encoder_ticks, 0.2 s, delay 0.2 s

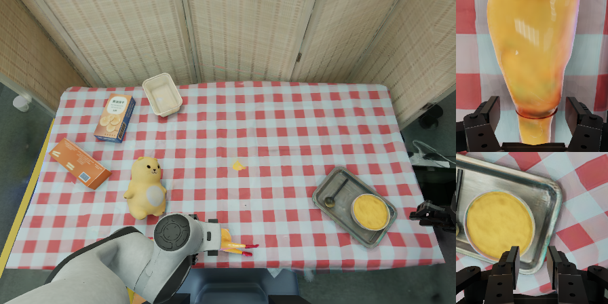R joints -18 -6 -26 -145 12 136 -68, 341 -526 171, 9 17 -98, -46 -87 -19, 25. L joints -23 -1 -4 -170 1 169 15, 281 103 44, 0 0 -100, -100 -3 0, 57. Camera 246 -14 864, 38 2 -92, 2 -100 -2
1845,1978,1755,398,2179,3592,1269,25,1783,2039,1999,112,2060,3974,2214,57

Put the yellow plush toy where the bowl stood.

1845,1978,1755,398,2179,3592,1269,25,1774,1840,2000,106,2023,3782,2240,60
